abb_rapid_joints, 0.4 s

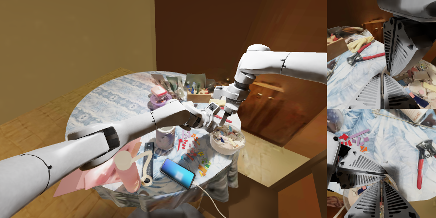R joints 37 -52 -98 -87 29 -66 60, 546 -302 109, 0 4 -100, 83 -55 -3, 6. L joints 3 8 70 -83 -55 44 16, 562 -278 85, 47 -61 -64, -81 -59 -3, 4. Base. Camera 56 24 647, 75 -1 -66, -1 -100 1
T_ROB_R: MoveAbsJ [37.0,-51.6,-98.2,-87.3,28.5,-66.0,59.9], vmax, fine, tool0;
T_ROB_R: g_MoveTo 5.9;
T_ROB_L: MoveAbsJ [3.3,7.6,69.7,-83.4,-54.8,44.2,16.4], vmax, fine, tool0;
T_ROB_L: g_MoveTo 4.3;
Set_base [0.0,0.0,0.0];

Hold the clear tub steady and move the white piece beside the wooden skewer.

T_ROB_R: MoveAbsJ [36.8,-51.0,-98.4,-85.4,28.4,-66.4,60.4], vmax, fine, tool0;
T_ROB_R: g_MoveTo 2.5;
T_ROB_L: MoveAbsJ [3.4,7.5,69.6,-83.6,-54.9,44.2,15.6], vmax, fine, tool0;
T_ROB_L: g_MoveTo 1.3;
Set_base [0.2,0.0,0.1];
